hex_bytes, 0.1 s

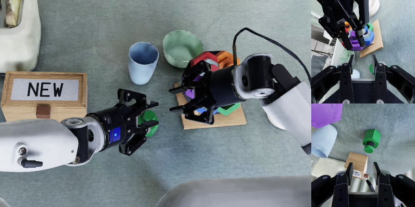R 135 704 470, -66 73 17, 5 26 -96, 40. L 84 706 433, 71 42 56, 9 74 -67, 39. Camera 845, 11 83 54, 99 -13 0

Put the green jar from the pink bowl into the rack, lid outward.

7EE80E89C79D8308C98C27E98107C682C7DD71F8CC
